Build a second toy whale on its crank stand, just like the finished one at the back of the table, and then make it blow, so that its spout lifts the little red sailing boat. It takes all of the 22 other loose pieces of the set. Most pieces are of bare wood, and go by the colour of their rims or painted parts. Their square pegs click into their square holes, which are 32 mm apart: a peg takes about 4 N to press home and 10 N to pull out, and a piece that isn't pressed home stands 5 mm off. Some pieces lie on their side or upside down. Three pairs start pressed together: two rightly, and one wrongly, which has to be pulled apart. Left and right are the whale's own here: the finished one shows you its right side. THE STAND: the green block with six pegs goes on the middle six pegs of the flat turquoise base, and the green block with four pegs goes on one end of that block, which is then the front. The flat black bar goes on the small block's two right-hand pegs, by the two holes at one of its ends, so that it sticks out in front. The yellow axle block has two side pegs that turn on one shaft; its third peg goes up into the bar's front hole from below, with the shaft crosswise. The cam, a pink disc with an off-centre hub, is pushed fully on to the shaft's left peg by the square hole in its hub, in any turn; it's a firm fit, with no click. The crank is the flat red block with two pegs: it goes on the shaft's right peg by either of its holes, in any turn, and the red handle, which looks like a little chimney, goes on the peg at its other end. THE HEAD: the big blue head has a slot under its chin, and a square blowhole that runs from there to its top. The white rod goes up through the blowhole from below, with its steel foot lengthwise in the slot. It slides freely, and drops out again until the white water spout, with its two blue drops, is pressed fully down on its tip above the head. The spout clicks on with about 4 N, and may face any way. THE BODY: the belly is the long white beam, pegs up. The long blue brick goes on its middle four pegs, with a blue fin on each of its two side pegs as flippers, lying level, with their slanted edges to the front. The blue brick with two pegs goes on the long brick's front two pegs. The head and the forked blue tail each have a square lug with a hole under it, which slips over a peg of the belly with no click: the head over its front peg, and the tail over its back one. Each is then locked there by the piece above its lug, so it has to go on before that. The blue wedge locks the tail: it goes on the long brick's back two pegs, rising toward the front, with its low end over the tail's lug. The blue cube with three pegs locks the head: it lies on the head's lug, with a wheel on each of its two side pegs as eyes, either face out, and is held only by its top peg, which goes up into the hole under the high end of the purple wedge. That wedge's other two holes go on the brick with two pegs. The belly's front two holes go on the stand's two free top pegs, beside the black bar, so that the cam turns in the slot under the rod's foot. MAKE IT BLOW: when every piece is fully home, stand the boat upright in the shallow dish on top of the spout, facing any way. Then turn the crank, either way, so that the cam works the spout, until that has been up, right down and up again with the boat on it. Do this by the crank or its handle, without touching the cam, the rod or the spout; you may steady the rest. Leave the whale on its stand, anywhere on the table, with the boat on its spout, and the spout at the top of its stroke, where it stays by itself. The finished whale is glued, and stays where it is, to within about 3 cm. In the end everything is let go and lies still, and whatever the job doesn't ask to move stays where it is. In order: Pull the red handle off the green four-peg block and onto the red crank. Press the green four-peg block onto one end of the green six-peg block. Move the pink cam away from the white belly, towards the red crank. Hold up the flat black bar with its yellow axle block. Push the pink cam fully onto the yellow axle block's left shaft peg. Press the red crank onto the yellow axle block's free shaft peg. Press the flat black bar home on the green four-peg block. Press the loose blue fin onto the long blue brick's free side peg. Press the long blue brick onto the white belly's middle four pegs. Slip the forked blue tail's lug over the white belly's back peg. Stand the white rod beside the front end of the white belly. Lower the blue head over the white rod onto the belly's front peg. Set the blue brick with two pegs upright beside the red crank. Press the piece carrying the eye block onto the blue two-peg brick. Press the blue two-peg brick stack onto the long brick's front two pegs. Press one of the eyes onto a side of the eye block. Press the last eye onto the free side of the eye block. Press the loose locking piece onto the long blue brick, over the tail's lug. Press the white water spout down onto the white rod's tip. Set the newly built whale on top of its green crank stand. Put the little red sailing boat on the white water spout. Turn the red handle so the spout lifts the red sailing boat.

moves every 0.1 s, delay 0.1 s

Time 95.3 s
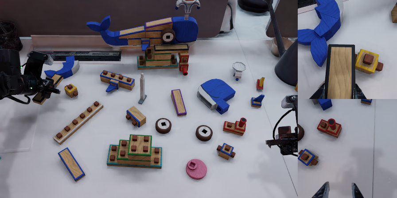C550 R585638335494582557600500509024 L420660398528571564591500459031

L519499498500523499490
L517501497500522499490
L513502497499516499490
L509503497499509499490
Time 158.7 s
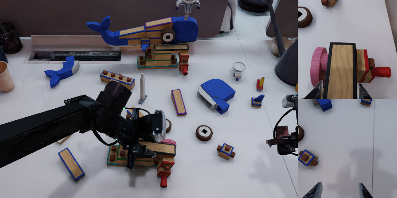C550 R585638336495582557600500509040 L506656336570572498496501400060

L504496500500501497528
L504496500500501497515
L503496500500501498506
L502497500
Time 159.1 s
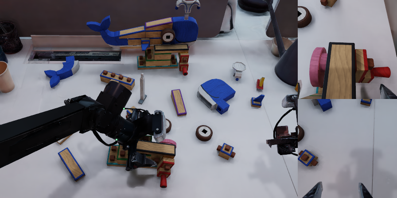C550 R585638336495582557600500509040 L507656336571571498495501400088

L501499500
hold
L504499499500500505500
L508497499500500510500
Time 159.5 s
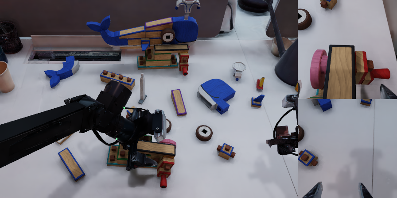C550 R585638336495582557600500509040 L507655337570571497495501400088

L506499498500500510500
L503503498500499511500
L502506499499498513500
L503504499500498512500
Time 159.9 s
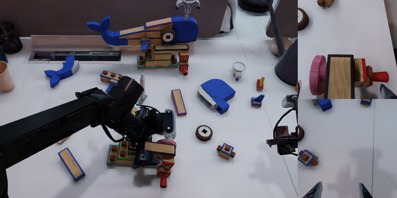C550 R585638336495582557600500509040 L511654336561579497494501400088

L502505498500498512500
L501506499500498512500
L502507499500499513500
L500506499500499509500
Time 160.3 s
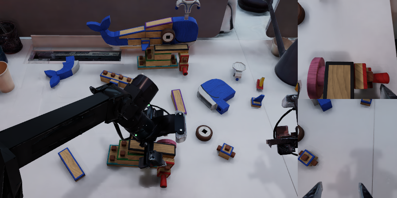C550 R585638336495582557600500509040 L513656336551586497494500400088

L497504499500499505500
L496502501500499503500
L497501502
L497501502
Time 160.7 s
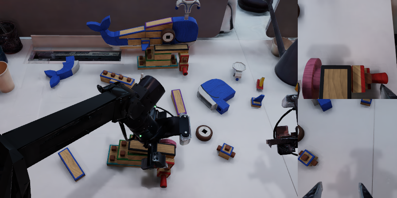C550 R585638336495582557600500509040 L513656335548588496494499400088

L497501501
L498501501
hold
hold
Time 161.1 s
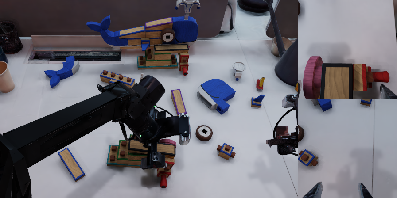C550 R585638336495582557600500509040 L513657335547588497495499400088

hold
hold
L492494501501500501500
L485489501502500503500
L476482501503500505460
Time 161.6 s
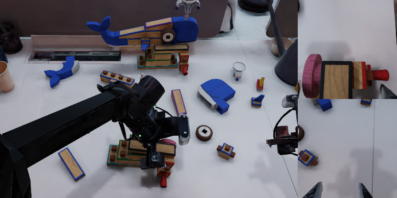C550 R585638336495582557600500509040 L510656335545589497495499400088

L470478502504500506460
L473483502503501505471
L480489501503501504490
L486494500502501503500
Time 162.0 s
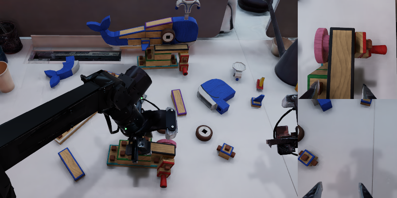C550 R585638336495582557600500509040 L501650337539592500496502400047

L490495499
L493497500
L493497500501501501500
L492497499502501502500
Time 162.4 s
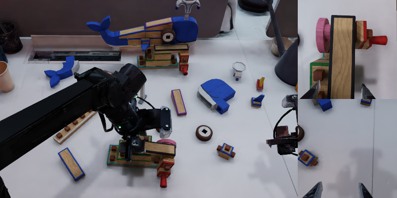C550 R585638336495582557600500509040 L498649337537593501496503400046

L491497499
L491497500501500502500
L493498500
L496498500
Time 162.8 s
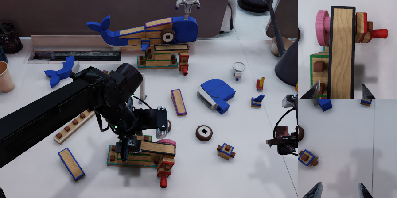C550 R585638336495582557600500509040 L495649337535594502496503400046

L499497500
L499497499
L500497500
L500497500
hold
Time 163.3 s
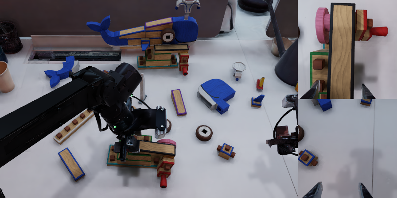C550 R585638336495582557600500509040 L495649337535594502496503400046

hold
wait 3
L502504500
L503507500
L504509500
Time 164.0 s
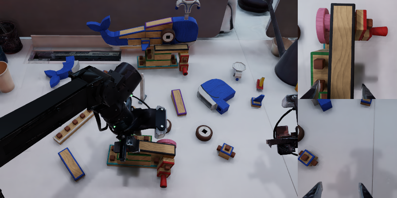C550 R585638336495582557600500509040 L495649337535594502495504400046

L504509501
L504510501
L504511501500501500500
L504512500
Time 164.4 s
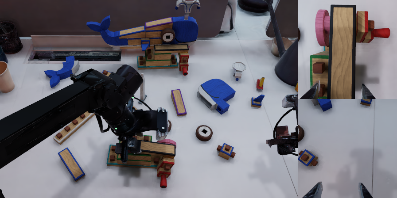C550 R585638336495582557600500509040 L496651337535593503495505400046

L503509500500500500472
L502506500500500500472
L502505500500500501484
L501504500500500501489
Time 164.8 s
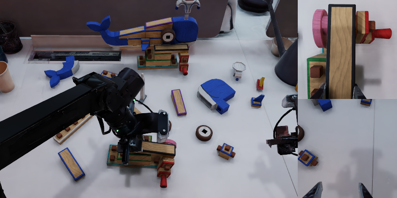C550 R585638336495582557600500509040 L496652337535593503494505400031

L501504500500500500489
L501504500500500500489
L502504500
L501504500
L501503500
L501503500
L501503500
L501503500
L501503500
L501503501
L501503500
L501503500
L501503500
L501503500
L501503500
L500501500499500497490
